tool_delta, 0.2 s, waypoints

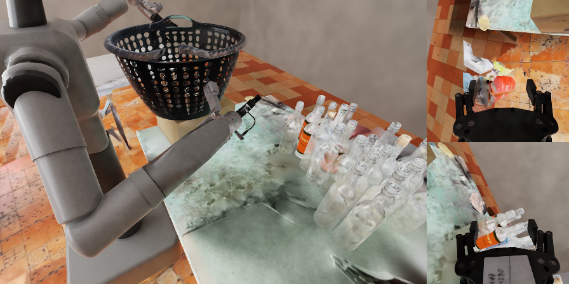R 132 364 628, 50 14 85, 53 -83 -17, 70. L -215 288 1249, 74 67 -11, -58 54 -61, 70. Camera 692, 1 65 76, 100 -2 0

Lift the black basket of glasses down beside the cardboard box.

R512522494506505482500 L511495479500498517500
